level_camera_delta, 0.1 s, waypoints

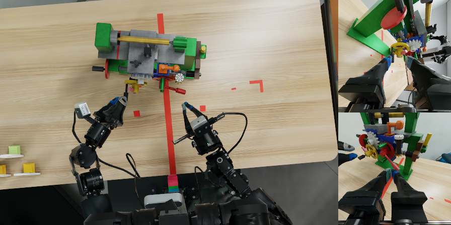R 45 1295 130, -49 20 85, 87 1 49, 0. L -141 1298 146, 50 23 83, 48 -87 -5, 35. Camera 1470, 0 100 8, 100 0 0

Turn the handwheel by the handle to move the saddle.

R499500500501500500500 L493500488497501500501
